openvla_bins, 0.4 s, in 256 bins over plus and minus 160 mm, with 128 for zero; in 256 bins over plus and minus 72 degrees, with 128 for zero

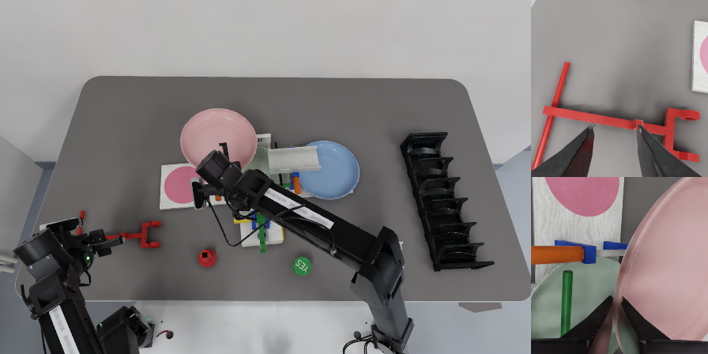R -98 -7 806, -24 -17 96, -12 -97 -21, 5. L -404 138 750, -19 -24 95, 96 -23 13, 30. Camera 896, 1 -43 -90

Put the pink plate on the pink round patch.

68 157 134 128 124 98 0 128 128 128 128 128 128 90
